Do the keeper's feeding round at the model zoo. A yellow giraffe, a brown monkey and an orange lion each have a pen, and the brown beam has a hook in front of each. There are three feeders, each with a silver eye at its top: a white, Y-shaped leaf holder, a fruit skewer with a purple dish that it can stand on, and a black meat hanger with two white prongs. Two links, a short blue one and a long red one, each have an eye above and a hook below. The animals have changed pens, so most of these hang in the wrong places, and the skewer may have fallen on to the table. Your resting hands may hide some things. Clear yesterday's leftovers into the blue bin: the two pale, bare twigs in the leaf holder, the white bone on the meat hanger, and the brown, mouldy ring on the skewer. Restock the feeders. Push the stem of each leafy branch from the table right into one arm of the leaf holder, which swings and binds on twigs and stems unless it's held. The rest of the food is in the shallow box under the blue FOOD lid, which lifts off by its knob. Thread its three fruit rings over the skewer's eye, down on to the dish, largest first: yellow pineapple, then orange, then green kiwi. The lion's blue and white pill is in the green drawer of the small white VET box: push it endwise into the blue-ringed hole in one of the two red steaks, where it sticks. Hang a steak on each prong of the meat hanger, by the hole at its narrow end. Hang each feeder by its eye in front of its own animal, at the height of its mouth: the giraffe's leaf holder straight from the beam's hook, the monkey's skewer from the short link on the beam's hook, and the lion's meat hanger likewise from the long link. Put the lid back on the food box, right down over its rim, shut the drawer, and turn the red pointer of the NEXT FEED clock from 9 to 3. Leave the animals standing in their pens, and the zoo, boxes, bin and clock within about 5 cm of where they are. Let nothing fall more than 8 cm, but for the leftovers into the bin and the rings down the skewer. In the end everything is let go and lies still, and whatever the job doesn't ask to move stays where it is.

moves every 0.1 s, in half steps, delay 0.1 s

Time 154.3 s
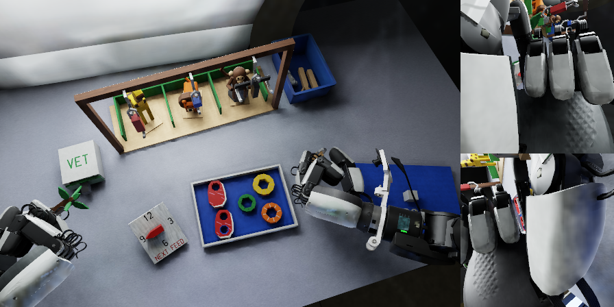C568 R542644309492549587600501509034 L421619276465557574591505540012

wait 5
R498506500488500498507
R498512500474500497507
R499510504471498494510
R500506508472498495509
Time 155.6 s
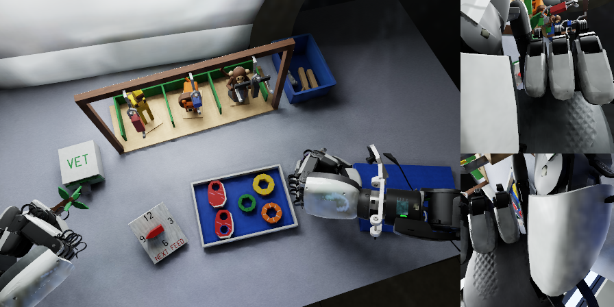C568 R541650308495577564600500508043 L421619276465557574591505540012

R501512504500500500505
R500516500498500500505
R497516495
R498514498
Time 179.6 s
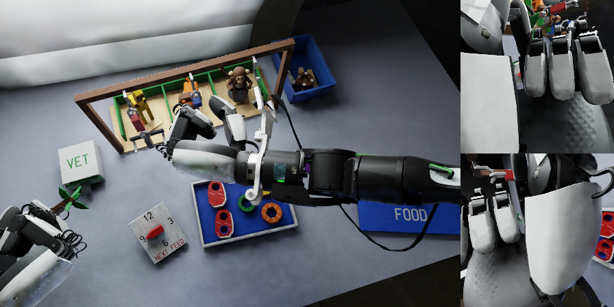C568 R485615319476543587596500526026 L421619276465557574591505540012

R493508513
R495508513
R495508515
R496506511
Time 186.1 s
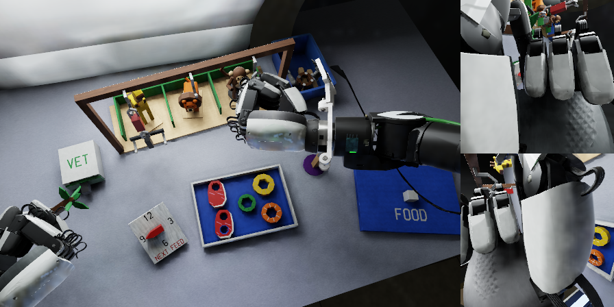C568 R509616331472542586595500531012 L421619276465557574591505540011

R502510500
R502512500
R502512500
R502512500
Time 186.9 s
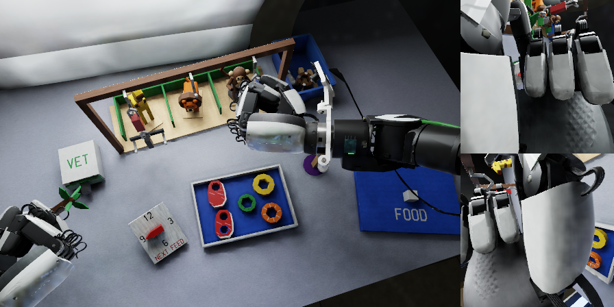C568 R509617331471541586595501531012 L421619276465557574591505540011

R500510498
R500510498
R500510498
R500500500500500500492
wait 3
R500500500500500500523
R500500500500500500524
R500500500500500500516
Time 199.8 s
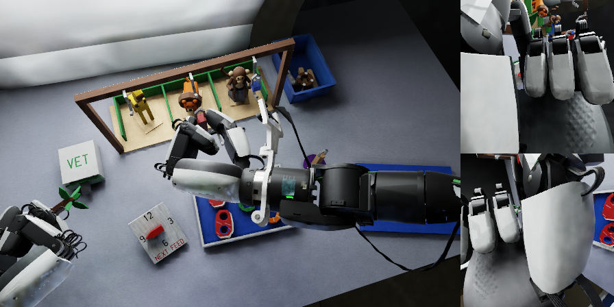C568 R487611311475543587596499528012 L421619276465557574591505540011

R494504521
R494502523
R494502519
R494502519
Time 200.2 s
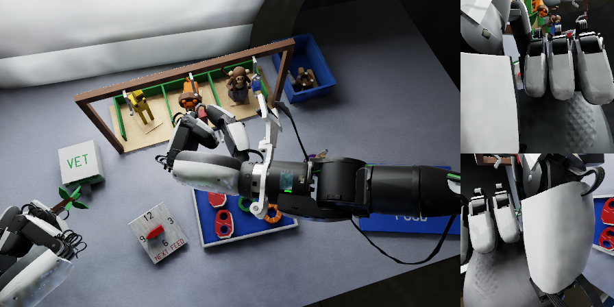C568 R486611314476544587596500527012 L421619276465557574591505540011

R494502519
R495500517
R498500512
R499500506
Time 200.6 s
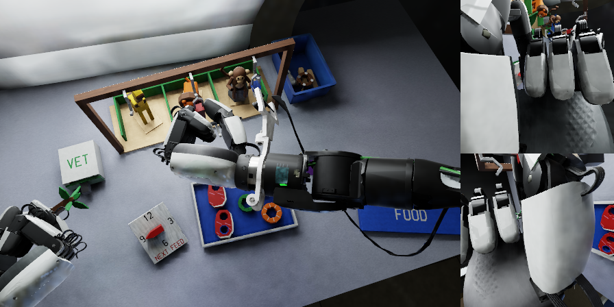C568 R486612316476543587596500527012 L421619276465557574591505540011

hold
hold
hold
R501500504
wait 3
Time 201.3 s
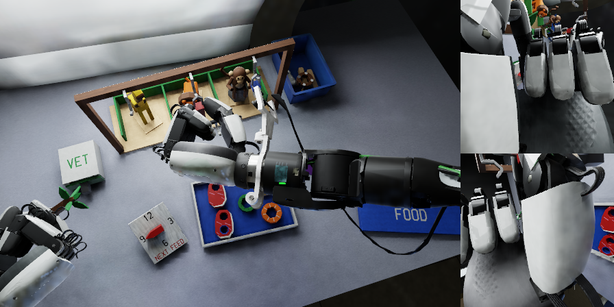C568 R485612317476543587596500527012 L421619276465557574591505540011

hold
R499504504
R498506510
R498506512
R498508512
R498508512
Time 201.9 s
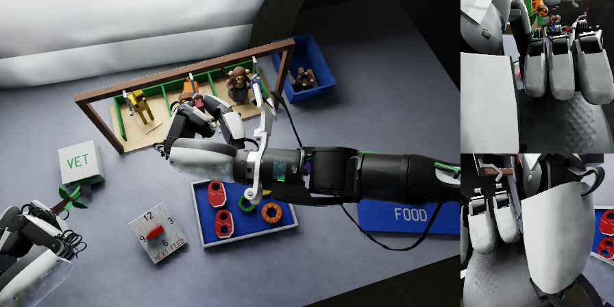C568 R485612319476543587596500527012 L421619276465557574591505540011

R496508509
R497508507
R497512507
R499512508
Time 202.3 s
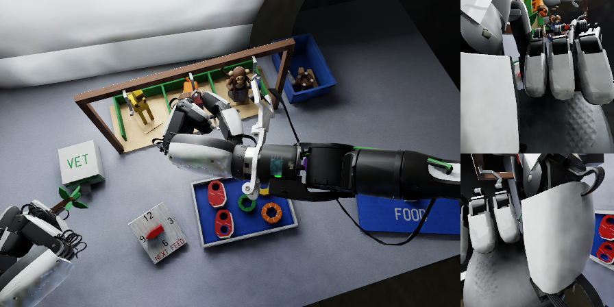C568 R484614321476543587596500527012 L421619276465557574591505540011

R498512510
R498512510
R499510508
R499510504
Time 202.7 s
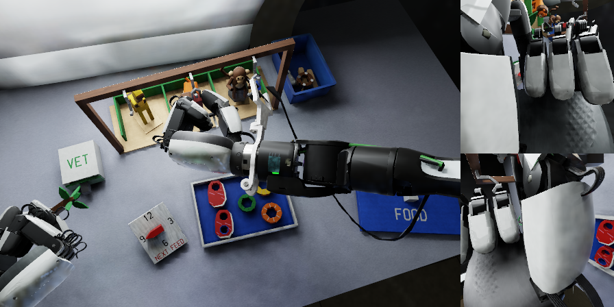C568 R484615323476543587596500526012 L421619276465557574591505540011

R498510500
R498510498
R500510498
R500510500
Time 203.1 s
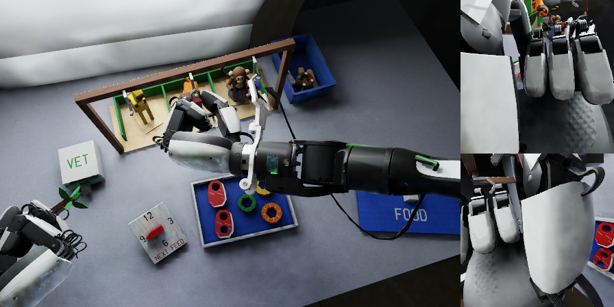C568 R484617323476543587596500527012 L421619276465557574591505540011

R502510500
R502510498
R500510498
R500510498
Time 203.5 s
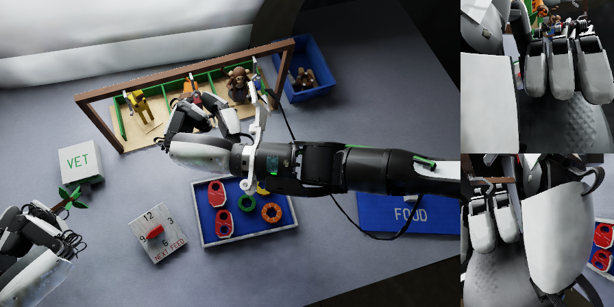C568 R484618323476542587596500527012 L421619276465557574591505540011

R502512498
R502514498
R502516498
R500500500500500500491
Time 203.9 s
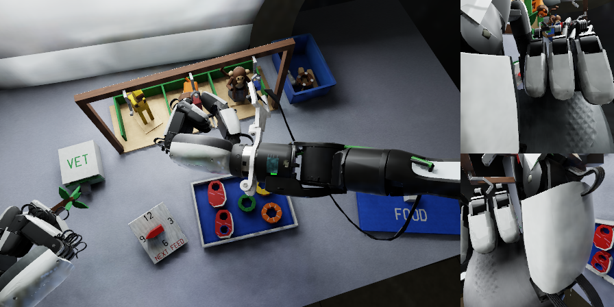C568 R484618323475541588596500527012 L421619276465557574591505540011

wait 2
R502504498
R502504498498500500523
R502504500500500500523
R500504500500500500516
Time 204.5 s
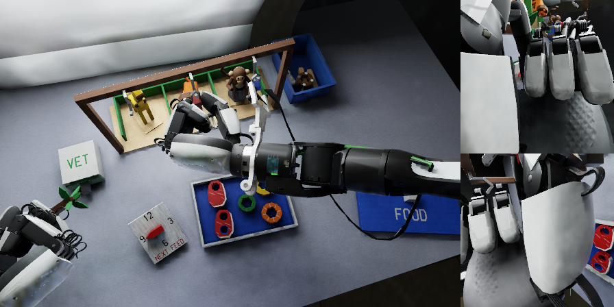C568 R484618323475541588596500527019 L421619276465557574591505540011

R498500500500500500511
R500500500500500500508
R500500500500500500506
R500500500500500500505
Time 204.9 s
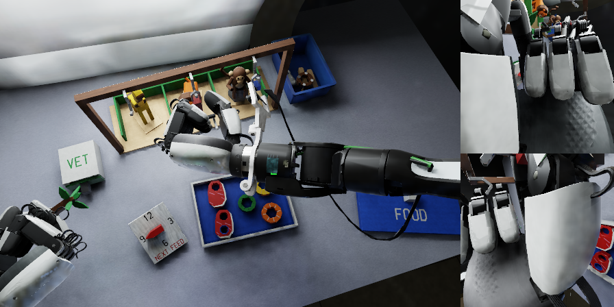C568 R484618323475541588596500527025 L421619276465557574591505540011

R500500500500500500505
R508498479
R514496458
R518496436494500501505
R521492431492500500500
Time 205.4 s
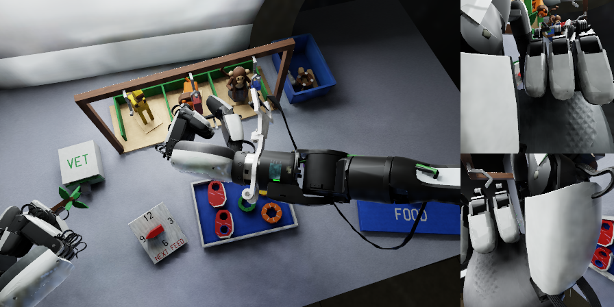C568 R485617318476541588596501526026 L421619276465557574591505540011

R526500450479508502507
R526510470469514504507
R530518483467516504510
R533520488467516502509
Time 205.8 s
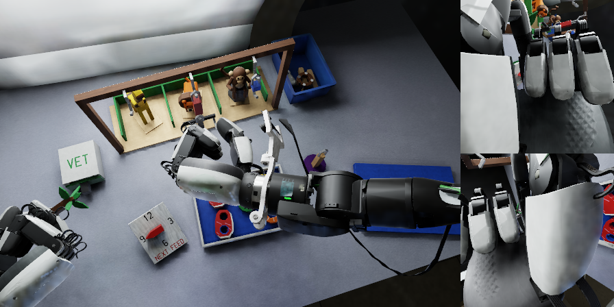C568 R489619311481554582598506519029 L421619276465557574591505540011

R528520489471516503510 L525492517500502500494
R526516491475516503509 L549482532500506500494
R518512491479512502507 L549480530500506498494
R516512489481510503509 L547480531500504500494
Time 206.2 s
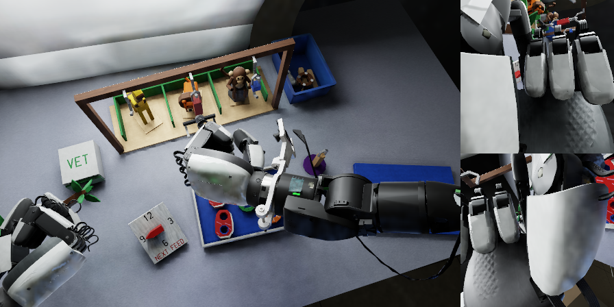C568 R495624309489570570599511505035 L428617280468557575593503537011

R518512489479510502508 L552482536500504502494
R518514489479512502507 L558480537500506500494
R520512492479512502508 L558482535500506500494
R518512489477512502507 L558482535500506502494
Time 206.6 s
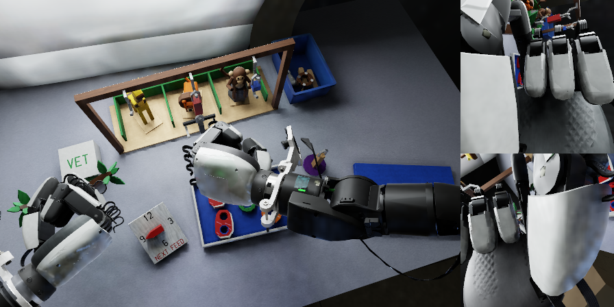C568 R499627307493580560599513494039 L438613287470558576594504535011

R518512489479512502506 L558482535500506502494
R518512489479512502505 L558482535500506502494
R519512487479514502505 L560484536500506500494
R518512489479514502505 L560484536500506500494
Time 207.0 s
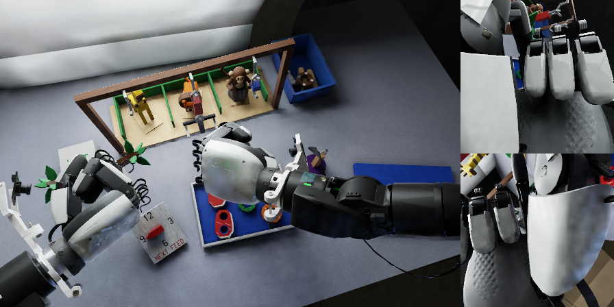C568 R502630305497587549598513485041 L448609294471557577595504532011

R519512487477514502505 L562486540498508500494
R521514486475514501500 L561486544500508500494
R518512489481510503500 L548486537502506502494
R520512490479512502500 L521500541
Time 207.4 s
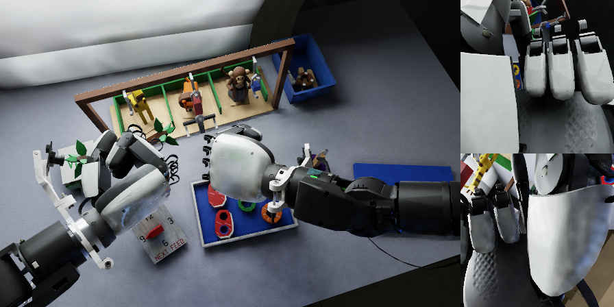C568 R506633302499594534596511473042 L459606301475557578596504528011

R524516490477516502500 L504506545
R520512493482512501500 L495506540
R520512493482512501500 L500502520
R518514491479514502500 L503502507
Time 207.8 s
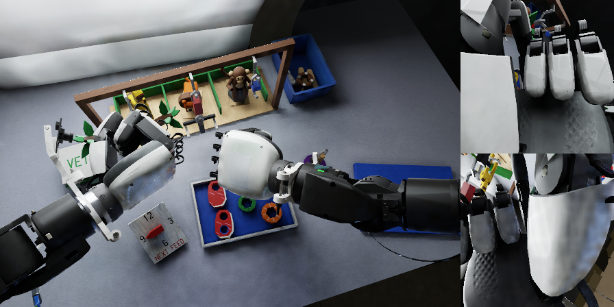C568 R509636300500598520593507463042 L459606309474558578596504529011

R519512495484514501500 L504502501
R514506501490508500500
R511504498492506500500
R511506496490506500500
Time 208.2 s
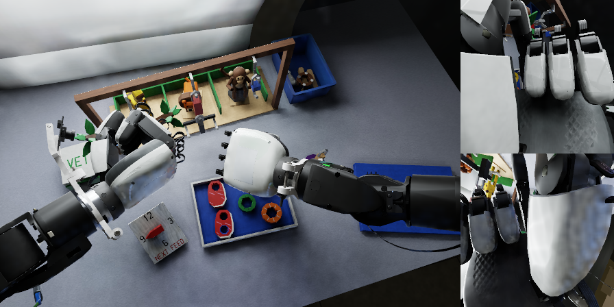C568 R512638298500600509590504456042 L459607309475557578596504528011

R513508496490508500500
R513508498490508500500
R514508499490508500500
R510504500494504501500
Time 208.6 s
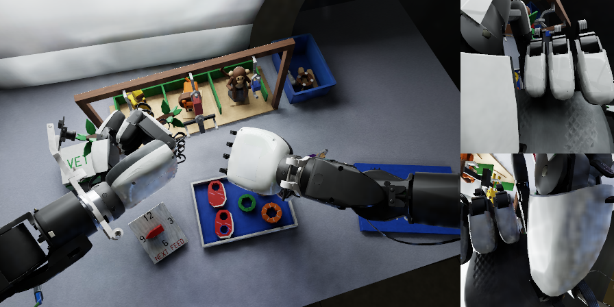C568 R514639297500600501587501451042 L459607309475558578596504528011

R506502501
R506500503
R504502501
hold
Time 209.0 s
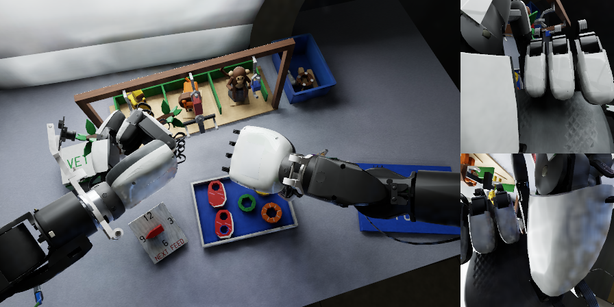C568 R514640297499600499587500450042 L460607309475558578596504528011

hold
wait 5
L499502506
L498502512500502500494
L497502514502504500494
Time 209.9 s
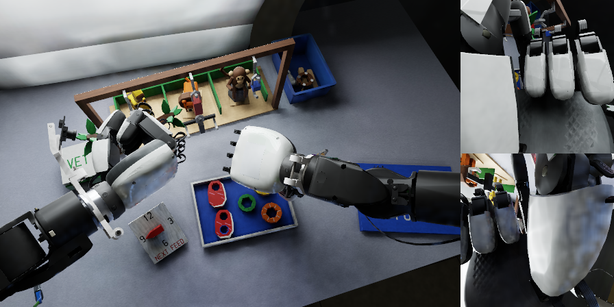C568 R515640297499600499587500450042 L459607310475558577596504527011

L497500516
L495504515502504500494
L495506515
L495506513
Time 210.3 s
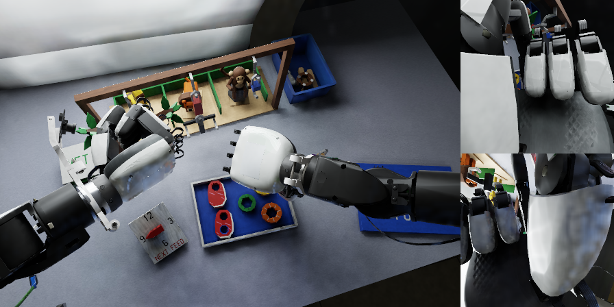C568 R515640297499600499587500450042 L459608313477557579597504525011

L496510511
L496510509
L496510509
L496512509
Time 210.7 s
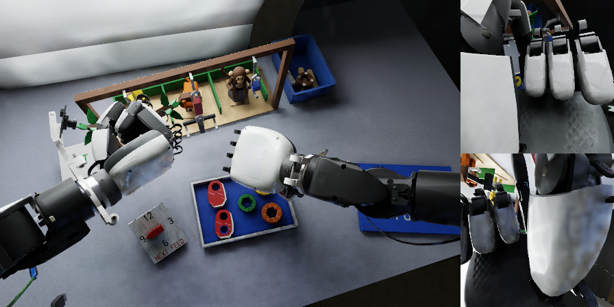C568 R515640297499600499587500450042 L458609315477557579597504525011

L497510507
L497508506
L497506504
L500506502
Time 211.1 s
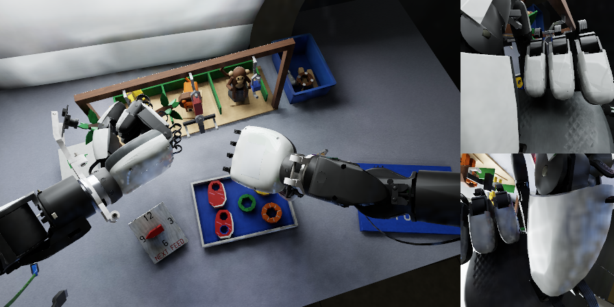C568 R515640297499600499587500450042 L458611315477557579597504525011

L500506502
L500506500
L498508500
L498510500
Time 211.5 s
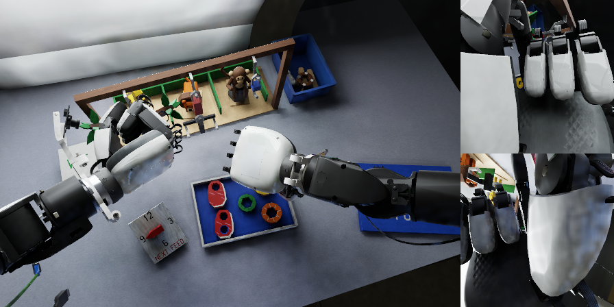C568 R515640297499600499587500450042 L458612316478556580597504524011

L498510500
L500512500
L500514498
L498514498
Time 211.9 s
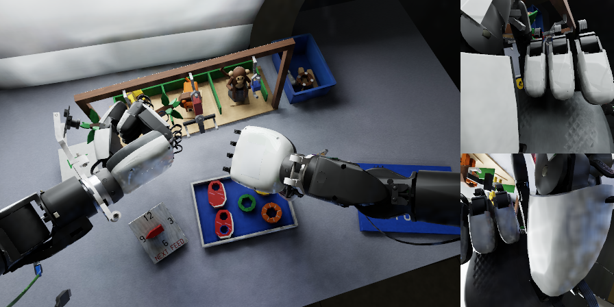C568 R515640297499600499587500450042 L458612316478555581597503524011

L500500500500500500494
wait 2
L496504499
L496504501500498500518
L498502502500500500518
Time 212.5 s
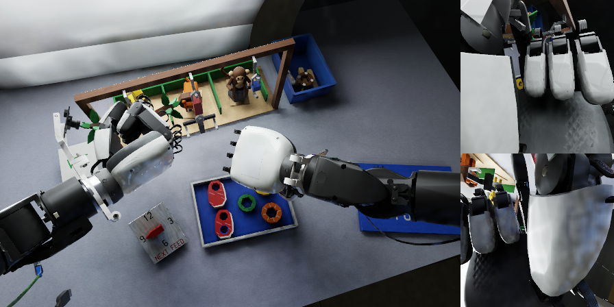C568 R515640297499600499587500450042 L458612316478555581597503524011

L500502500498500500513
L500500500500500500507
L500500500500500500506
L498500500500500500505
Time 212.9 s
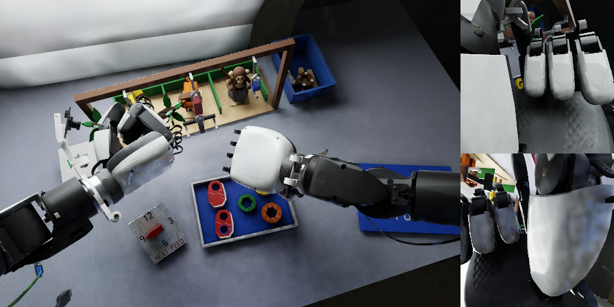C568 R515640297499600499587500450042 L458612316478555580597503524017

hold
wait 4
L506498479
L510496457
L510498435
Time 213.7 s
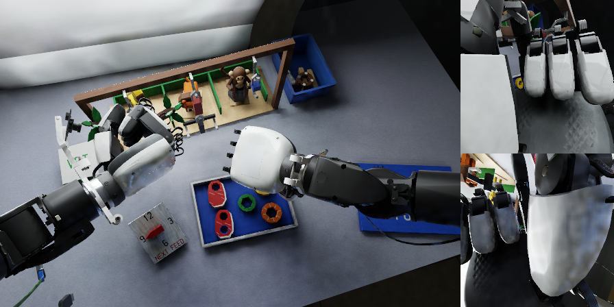C568 R515640297499600499587500450042 L460612312479555581597504523018

L501500427494498497500
L474516442487496495506
L453532459481494492506
L439538468481494494506
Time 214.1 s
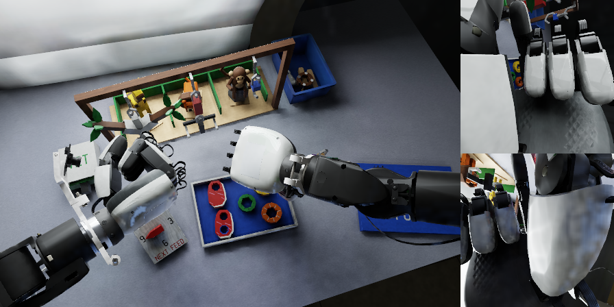C568 R515640297499600499587500450042 L457616300480562576597502524019

L440538471480494496508
L444536471482496497507
L444538471483496495506
L463524483491498496505
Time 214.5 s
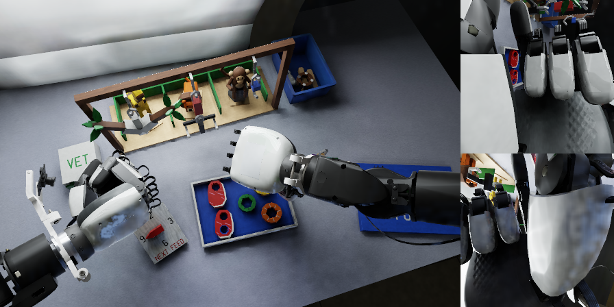C568 R515640297499600499587500450042 L446625294480574565596501528023

L464524483491498496507
L460532476485498493506
L456540473483498495506
L465528481488498498505
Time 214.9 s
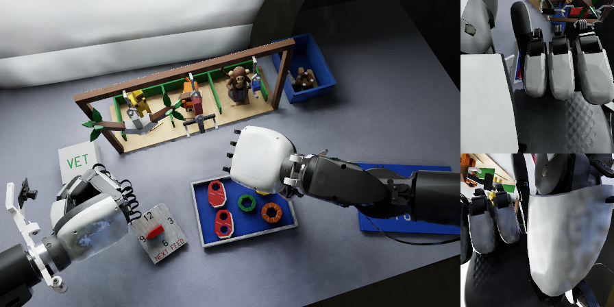C568 R515640297499600499587500450042 L439630290481579558596501529025

L474522485491498496506
L478520486491498496506
L482518488492500499506
L483514491494500499505
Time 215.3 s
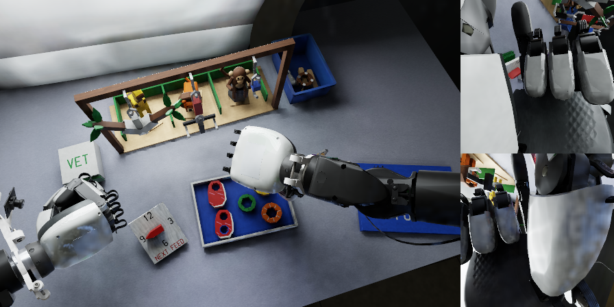C568 R515640297499600499587500450042 L433635287482584551595501531027

L487512492
L491510492496500497500
L493510495
L491510494496500497500
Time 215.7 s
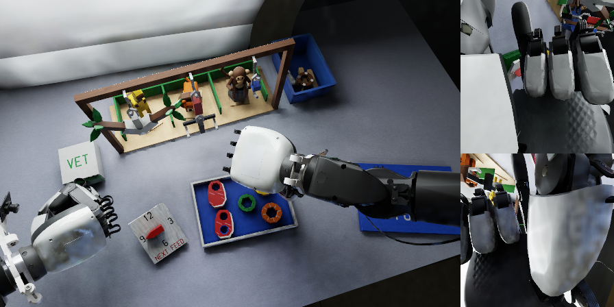C568 R515640297499600499587500450042 L431637285483585549595501531028

L489510494494498499500
L493508497
L496504497
L500502498
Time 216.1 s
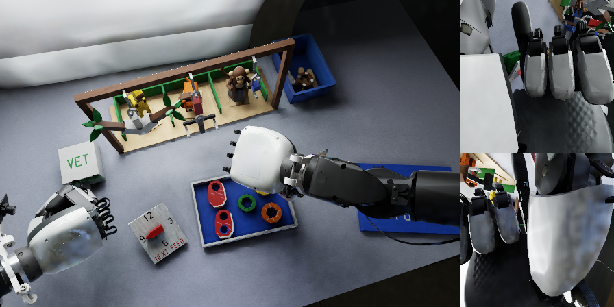C568 R515640297499600499587500450042 L429638284483587547595502532028

hold
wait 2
R500520502500504500500
R499536504500508500500
R501534504500506498500
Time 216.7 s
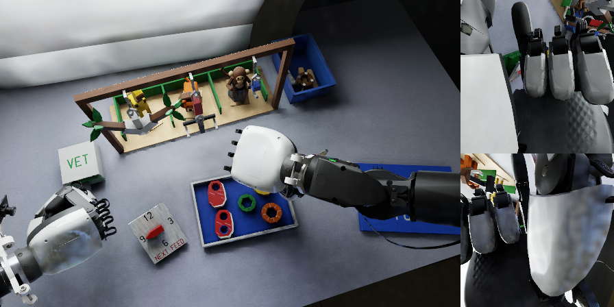C568 R515642297499600499585500448042 L429638284483587547595502532028

R499530496
R497528495
R500522498
R498518498
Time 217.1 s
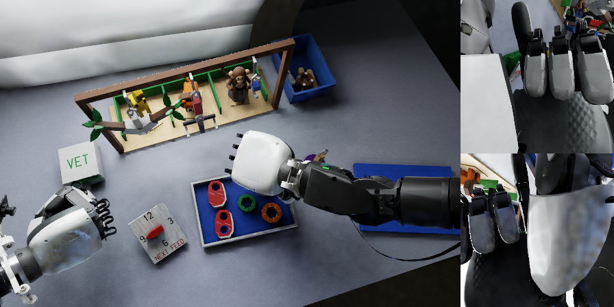C568 R515648297500600499584500446042 L429638284483587547595502532028

R498516500
R498512500
R498512500
R498514500
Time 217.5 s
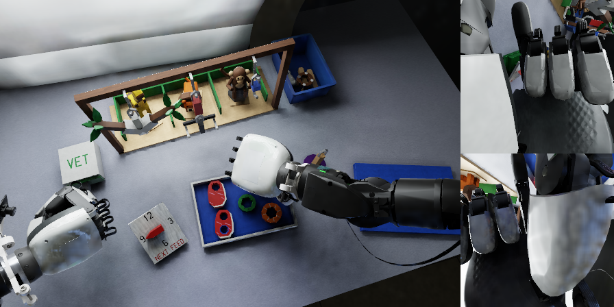C568 R515650298500600499584500446042 L429638284483587547595502532028

R500514498
R503512496
R503512496500500498493
R503514496498500498493
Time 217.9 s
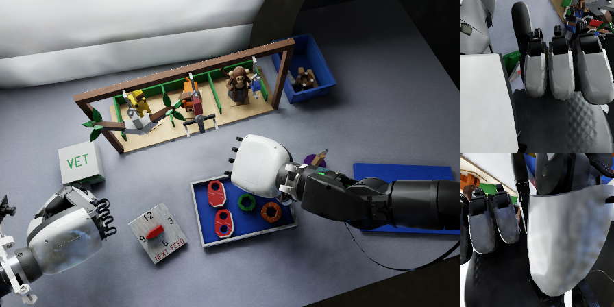C568 R515650298499600501584501447042 L429638284483587547595502532028

R503514494498500500495
R505512495
R507512493
R507512493
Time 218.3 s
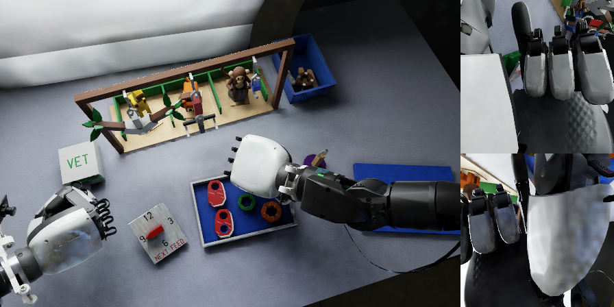C568 R515651298498600502584502447040 L429638284483587547595502532028

R507512493
R507512493
R507512493
R507512493
R510504492
R512498490
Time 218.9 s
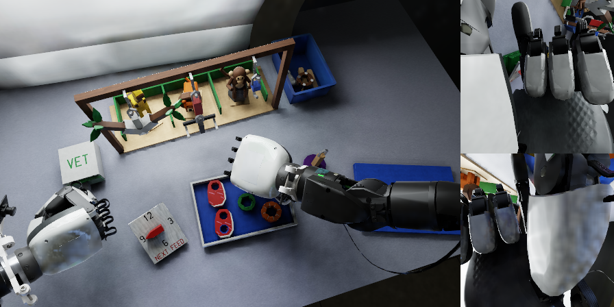C568 R515651298498600502585502447040 L429638284483587547595502532028

R508502489
R505508493
R501512492
R501512492
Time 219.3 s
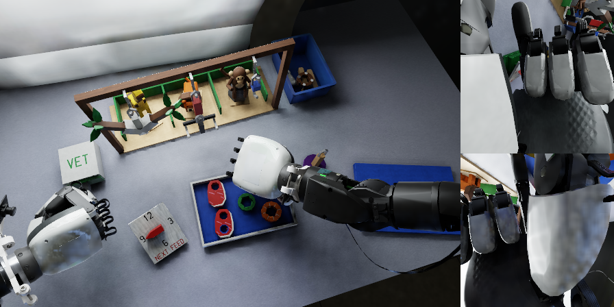C568 R516651298499600501584502446040 L429638284483587547595502532028

R503510493
R503510493
R503510493
R503510493
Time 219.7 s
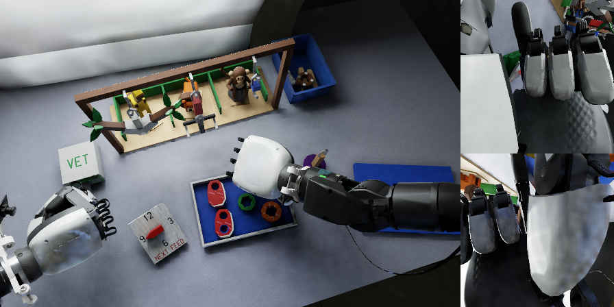C568 R516651298499600502584502446040 L429638284483587547595502532028

R503510493
R503508493
R503508493
R503508493
R503508493496500497484
R503510493496500497484
R503508493496500499489
R503508494496500499489
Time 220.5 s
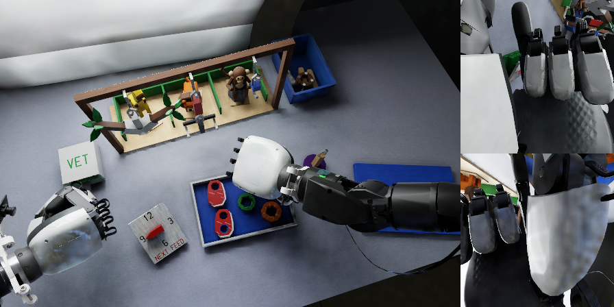C568 R516651298499600502584502446037 L429638284483587547595502532028

R503508494496500497489
R503508494
R503508493
R503508493
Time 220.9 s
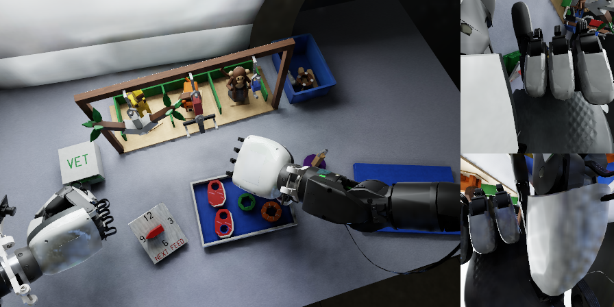C568 R516651298499600501584502446037 L429638284483587547595502532028

R503508493
R503508494
R503494493
R503480493
R501462492
R496448497500498502491
